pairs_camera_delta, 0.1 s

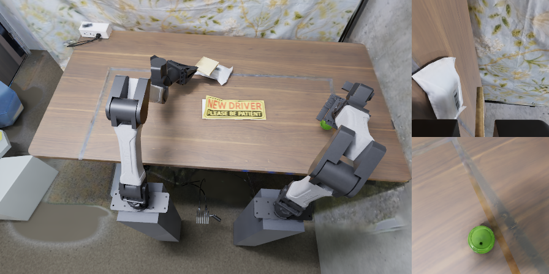R 472 -49 902, 34 -9 94, 83 50 -25, 66. L -41 -285 993, 56 -60 57, 13 -62 -78, 5. Camera 850, 1 -47 -88

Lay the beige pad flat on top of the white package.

R: position x=+0 y=+0 z=+0 grip=+1 | L: position x=+2 y=-1 z=+4 rotation rx=-0.4 ry=-0.1 rz=+0.0 grip=-5
